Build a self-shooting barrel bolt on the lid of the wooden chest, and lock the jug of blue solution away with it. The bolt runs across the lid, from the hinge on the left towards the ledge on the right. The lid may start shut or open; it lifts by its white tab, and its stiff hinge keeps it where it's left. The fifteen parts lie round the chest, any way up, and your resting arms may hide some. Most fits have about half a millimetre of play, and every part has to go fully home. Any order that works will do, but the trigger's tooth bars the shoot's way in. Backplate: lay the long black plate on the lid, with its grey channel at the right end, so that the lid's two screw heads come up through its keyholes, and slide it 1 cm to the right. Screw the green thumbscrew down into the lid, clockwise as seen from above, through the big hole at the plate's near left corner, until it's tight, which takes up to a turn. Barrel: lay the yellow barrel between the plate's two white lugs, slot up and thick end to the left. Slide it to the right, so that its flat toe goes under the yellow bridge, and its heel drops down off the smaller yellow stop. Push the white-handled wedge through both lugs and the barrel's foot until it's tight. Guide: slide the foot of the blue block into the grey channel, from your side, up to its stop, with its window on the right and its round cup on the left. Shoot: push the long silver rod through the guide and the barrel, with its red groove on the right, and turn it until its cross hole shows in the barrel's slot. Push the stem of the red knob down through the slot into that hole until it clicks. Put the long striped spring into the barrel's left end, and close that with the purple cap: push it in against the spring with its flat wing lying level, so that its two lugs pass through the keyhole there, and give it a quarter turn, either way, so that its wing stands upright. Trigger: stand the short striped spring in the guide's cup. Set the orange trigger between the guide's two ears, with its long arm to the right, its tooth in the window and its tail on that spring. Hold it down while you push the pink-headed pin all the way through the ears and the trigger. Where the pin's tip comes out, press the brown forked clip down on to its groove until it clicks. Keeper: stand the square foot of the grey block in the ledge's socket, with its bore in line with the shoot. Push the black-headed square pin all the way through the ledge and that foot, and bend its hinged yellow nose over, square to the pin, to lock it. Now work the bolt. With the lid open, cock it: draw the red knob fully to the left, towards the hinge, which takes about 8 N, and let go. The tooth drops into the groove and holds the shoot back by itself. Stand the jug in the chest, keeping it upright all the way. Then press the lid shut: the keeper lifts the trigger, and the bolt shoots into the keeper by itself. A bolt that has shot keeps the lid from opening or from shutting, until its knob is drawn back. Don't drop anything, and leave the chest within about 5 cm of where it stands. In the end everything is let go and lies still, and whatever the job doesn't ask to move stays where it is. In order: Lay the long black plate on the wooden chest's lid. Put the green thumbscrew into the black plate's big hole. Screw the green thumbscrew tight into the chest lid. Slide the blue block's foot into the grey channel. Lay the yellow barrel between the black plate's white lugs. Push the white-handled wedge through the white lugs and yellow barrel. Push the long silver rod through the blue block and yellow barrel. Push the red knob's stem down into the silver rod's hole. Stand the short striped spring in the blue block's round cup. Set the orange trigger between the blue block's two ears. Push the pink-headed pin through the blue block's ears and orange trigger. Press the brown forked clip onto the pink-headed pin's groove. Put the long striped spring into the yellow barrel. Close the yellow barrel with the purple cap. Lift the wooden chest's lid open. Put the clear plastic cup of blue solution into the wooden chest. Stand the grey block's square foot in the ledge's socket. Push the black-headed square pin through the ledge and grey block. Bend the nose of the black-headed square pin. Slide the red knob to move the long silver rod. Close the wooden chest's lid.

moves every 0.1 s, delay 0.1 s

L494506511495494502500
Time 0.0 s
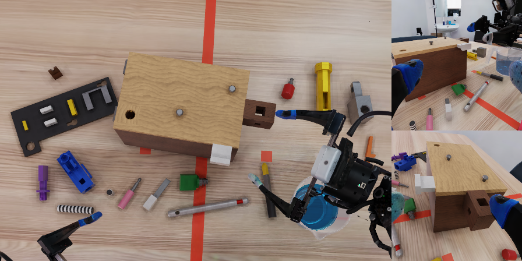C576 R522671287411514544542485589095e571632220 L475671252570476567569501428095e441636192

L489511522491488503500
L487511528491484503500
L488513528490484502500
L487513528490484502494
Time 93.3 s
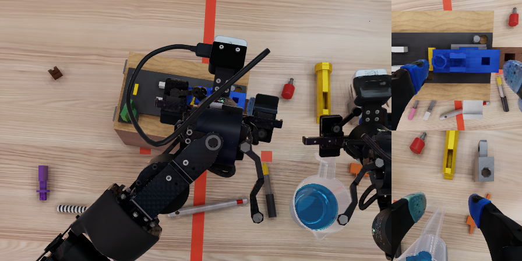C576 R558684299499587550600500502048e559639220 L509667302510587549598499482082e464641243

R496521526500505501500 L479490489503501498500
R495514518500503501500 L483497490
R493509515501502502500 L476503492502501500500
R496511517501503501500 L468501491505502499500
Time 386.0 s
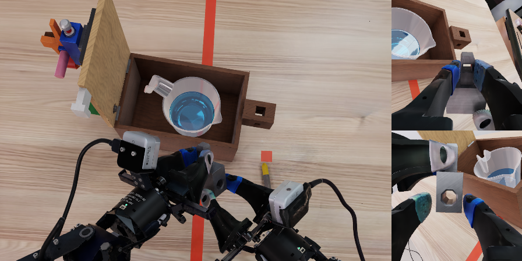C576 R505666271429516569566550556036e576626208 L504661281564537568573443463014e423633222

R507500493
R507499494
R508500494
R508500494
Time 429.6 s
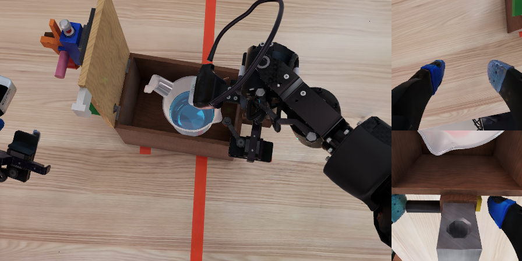C576 R522684299501600501517499598093e555619257 L437665289514587548595503468048e416625213

R500501499
hold
hold
R511497498
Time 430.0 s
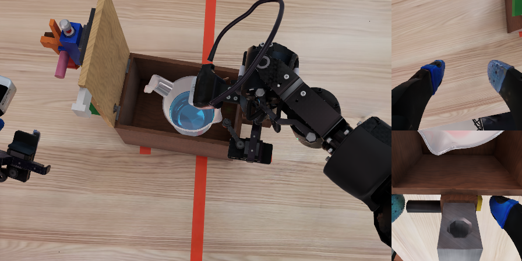C576 R522684299501600500518499598094e556619257 L437665289514587548595503468048e416625213

R522494496
R531493496
R535493496
R528493497500505501500
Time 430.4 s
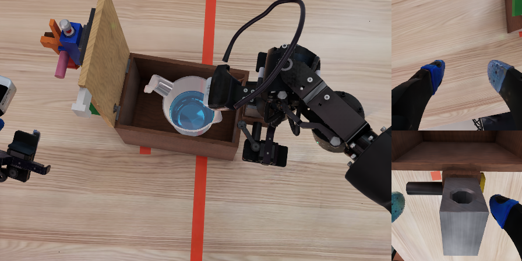C576 R529681297499600501518499598094e562617254 L437665289514587548595503468048e416625213

R522494498501509502500
R514495498502514503500
R508496497502516504500
R506496496502517505500
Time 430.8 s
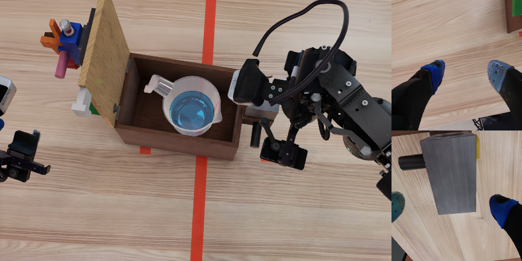C576 R534678297494600505535498594094e568616250 L437665289514587548595503468048e416625213

R507495496502517505500
R507495496502517505500
R507495496503518505500
R506495496502517505500
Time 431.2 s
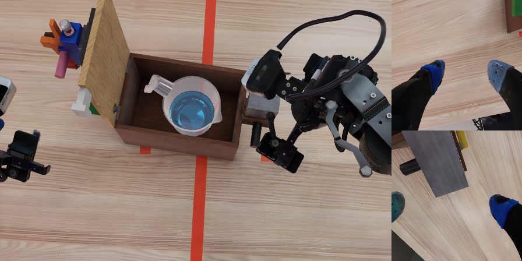C576 R535675296487598512558498581094e572617246 L437665289514587548595503468048e416625213

R506496495502517504500
R506496497502517504500
R505496496502517505500
R506496497502517505500
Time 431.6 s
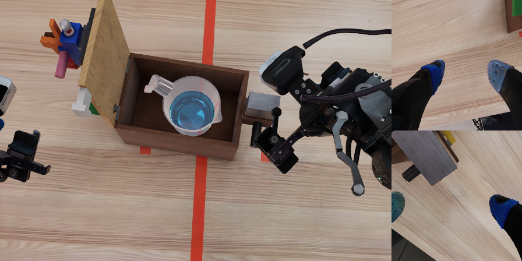C576 R535673296483597520577500564094e575617241 L437665289514587548595503468048e416625213

R506497496502516505500
R506496496502517505500
R506495495501517505500
R506494494502517505500
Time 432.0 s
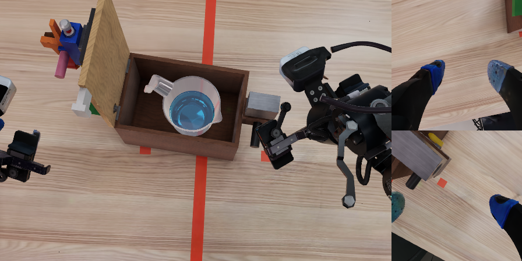C576 R536671295481594528590506543094e578617237 L437665289514587548595503468048e416625213

R506493494502517505500
R505495494502516505500
R505496496502517505500
R505499497501517506500
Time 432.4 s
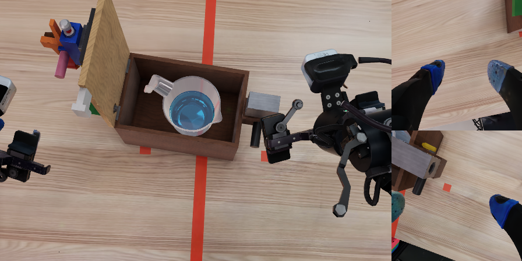C576 R538667294482591538598512519094e580617232 L437665289514587548595503468048e416625213

R505500499502516506500
R506503500502517505500
R505506500501517505500
R502506499500509503500
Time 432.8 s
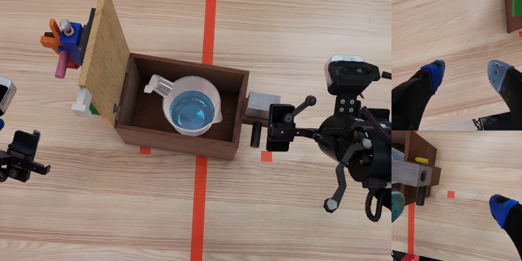C576 R541667295486587546598519494094e580619229 L437665289514587548595503468048e416625213

R498504497e496507497
R498502498e497505498
R498502498
R498502498
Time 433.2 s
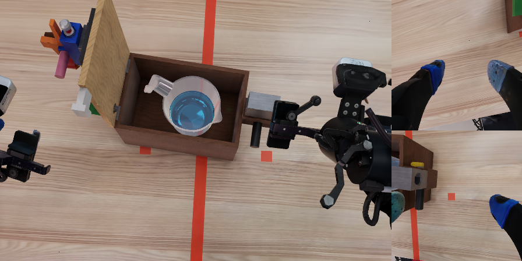C576 R540668294485587546597521491094e579621227 L437665289514587548595503468049e416625213

R498501498
R498501498
hold
hold
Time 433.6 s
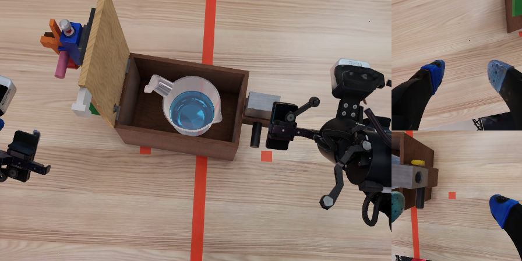C576 R540668294485588546597521492094e579621227 L437665289514587548595503468049e416625213

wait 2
L503499504506504503500
L506498508511508507500
L509501506511510508500
L509502504511511508500
L508503504511510508500
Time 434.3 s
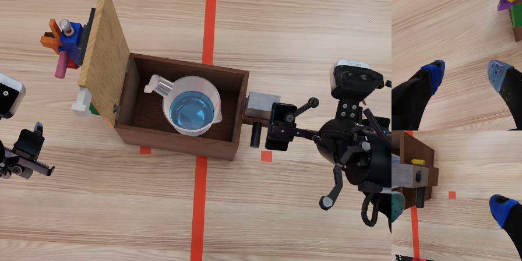C576 R540668294485588546597521492094e579621227 L438663294510578562589521459049e417625211

L507504503510510507500
L507503503511510507500
L505502504511510508500
L505503503510510508500
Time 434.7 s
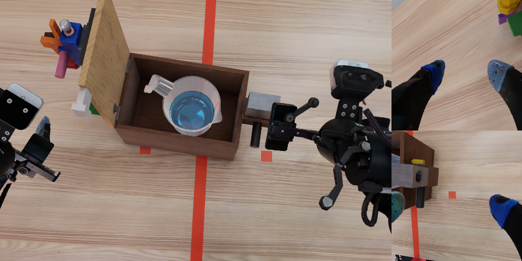C576 R540668294485588546597521492094e579621227 L441662298512566574578539452049e417625209

L504503503511510508500
L504503503511510508496
L504503502510509508500
L503501504511509508495
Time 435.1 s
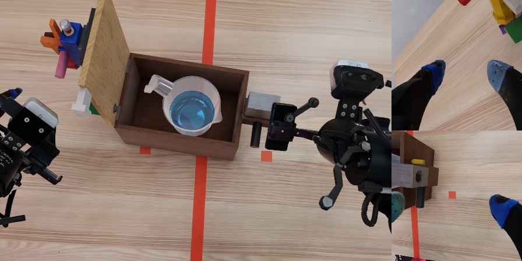C576 R540668294485588546597521492094e579621227 L443661300517553583566556450046e417624207

L504499505512510509500
L503500504511510509500
L504500503511511508500
L503499504511511508500
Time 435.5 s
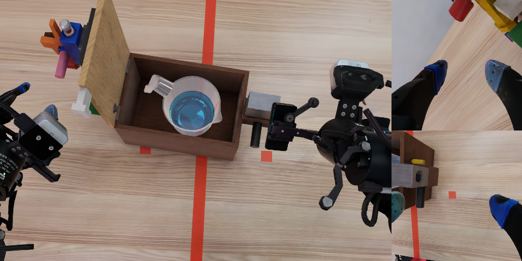C576 R540668294485588546597521492094e579621227 L445660302525540588551572453043e416624207

L504499504511510509500
L504497506512510509494
L504498505512510508494
L503498505512510508495
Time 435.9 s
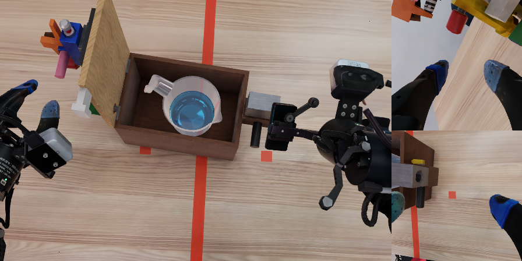C576 R540668294485588546597521492094e579621227 L446659304534528590535585460038e416624209

L504498505512510508500
L504497506513510508500
L504496506513510508500
L505496506512510508500
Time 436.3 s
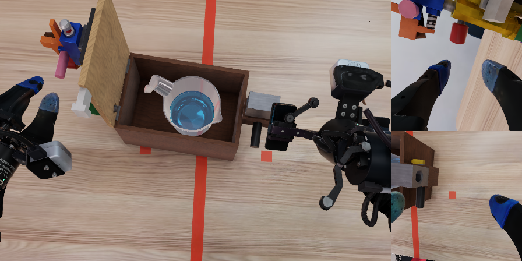C576 R540668294485588546597521492094e579621227 L448658305545516588520594473036e416625212

L505496506512510508500
L505495506512510508500
L505495506512510508500
L508496510510508506500
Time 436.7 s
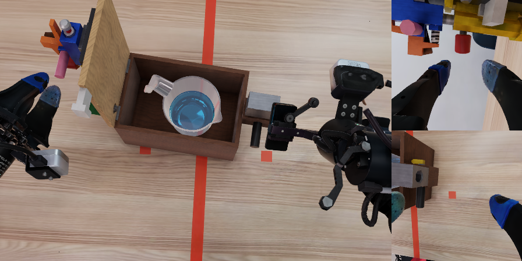C576 R540668294485588546597521492094e579621227 L450656307557507582505599488036e418627217

L510498513507505504500
L509497511504503501500
L507498509
L506499509
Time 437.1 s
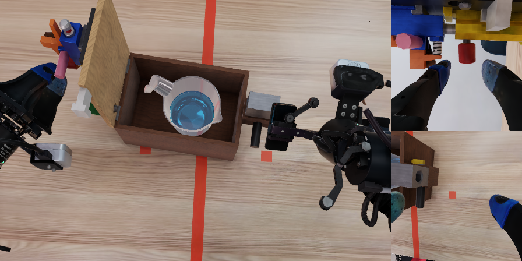C576 R540668294485588546597521492094e579621227 L453655311561504579501600494036e419629221

L507500508
L506500507
L506501507
L506501507
